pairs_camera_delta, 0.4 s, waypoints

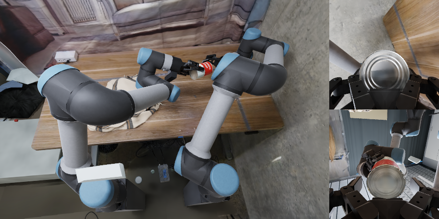R 226 -215 911, -86 34 -38, 50 75 -44, 85. L 167 -189 885, 92 17 35, -37 11 92, 63. Camera 967, -1 -50 -87

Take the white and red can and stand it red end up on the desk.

R: position x=-26 y=+11 z=-11 rotation rx=-0.1 ry=+0.0 rz=+0.3 | L: position x=+0 y=+0 z=+0 rotation rx=+0.0 ry=+0.3 rz=+0.3 grip=-40
